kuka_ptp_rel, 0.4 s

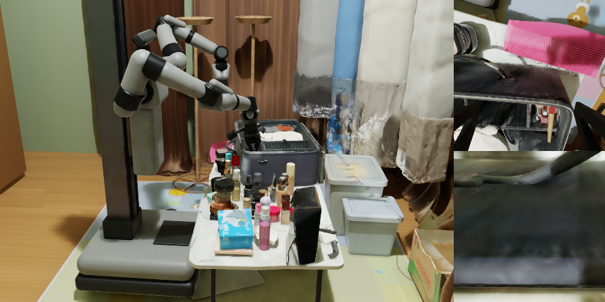R joints -62 -18 -79 -54 -43 -29 -65, 406 220 111, 14 2 -99, -17 99 0, 39. L joints -34 124 -37 -127 -52 -60 -18, 240 409 263, 1 0 -100, -26 97 -1, 90. Camera 494 -1752 829, -10 93 -34, 99 11 0

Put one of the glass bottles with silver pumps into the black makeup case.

R: PTP_REL {A1 -3.74, A2 2.46, A3 1.20, A4 -4.90, A5 4.04, A6 0.51, A7 -2.72}
R: GRIP(47.5)
